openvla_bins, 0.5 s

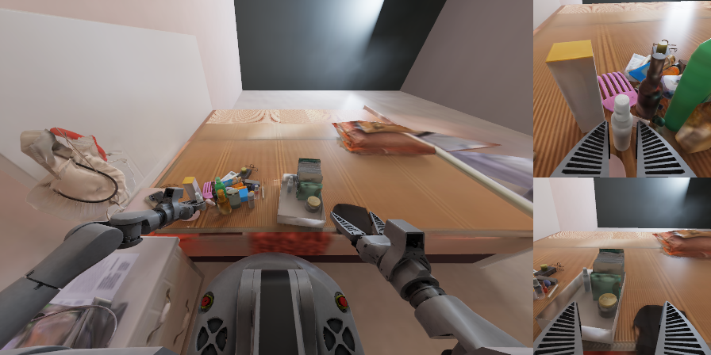R 285 127 500, 0 -34 94, 100 -1 0, 119. L -331 124 739, 15 -4 99, 98 12 -14, 39. Base. Camera 643, 0 -75 -66

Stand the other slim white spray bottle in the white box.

128 128 128 128 128 128 253 127 125 129 130 128 128 44 128 128 128
